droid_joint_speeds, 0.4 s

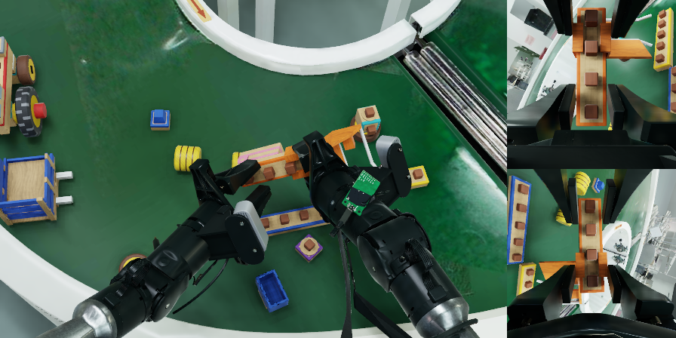R joints 37 104 -87 3 25 84, 421 31 190, 65 48 -59, 41 43 80, 40. L joints -30 88 -42 -7 -24 57, 398 92 168, 87 -42 -26, -45 -46 -76, 30. Camera 10 22 1019, 42 9 -90, 20 -98 0

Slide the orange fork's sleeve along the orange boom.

[0.08, 0.04, 0.00, -0.12, -0.04, 0.16, 1.00, 0.01, 0.00, 0.01, 0.09, -0.03, -0.06, 1.00]
